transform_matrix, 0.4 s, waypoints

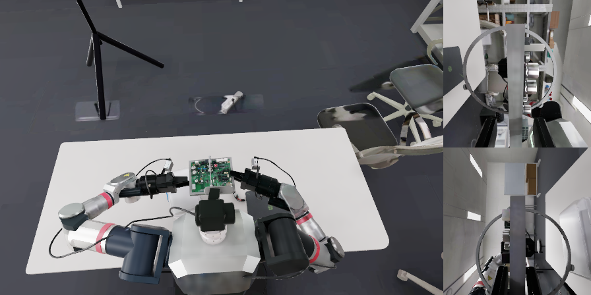R 300 -84 326, 40 91 0, 2 -1 -100, 15. L 283 118 322, 4 -100 2, -2 2 100, 36. Camera -134 -23 1327, 50 -2 -87, -6 -100 -1
right matrix: 0.915 0.016 0.404 0.300 -0.404 -0.008 0.915 -0.084 0.018 -1.000 0.000 0.326; gripper: 0.015
left matrix: 0.999 -0.019 0.036 0.283 0.037 0.017 -0.999 0.118 0.019 1.000 0.018 0.322; gripper: 0.036

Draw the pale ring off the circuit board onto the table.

right gripper: 0.000
left matrix: 0.963 0.001 0.269 0.279 0.269 0.005 -0.963 0.103 -0.003 1.000 0.005 0.257
